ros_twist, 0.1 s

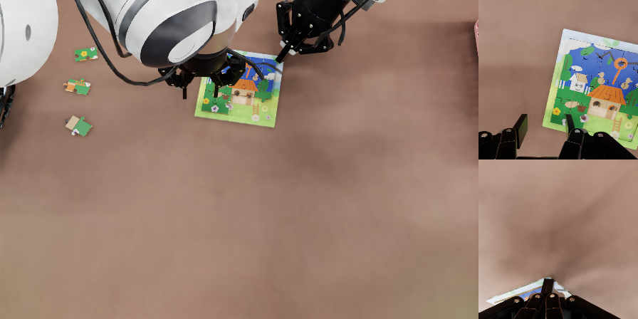R 501 -103 18, -35 44 -83, -69 -72 -10, 0. L 408 46 49, -4 8 -100, 8 -99 -9, 50. Camera -4 -24 866, 33 0 -94, 3 -100 1

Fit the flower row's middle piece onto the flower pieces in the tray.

right_twist: {linear: {x: 0.000, y: 0.000, z: 0.000}, angular: {x: 0.00, y: 0.00, z: 0.00}}
right_gripper: {position: 0.000}
left_twist: {linear: {x: -0.047, y: 0.209, z: -0.011}, angular: {x: -0.03, y: -0.04, z: 0.97}}
left_gripper: {position: 0.050}
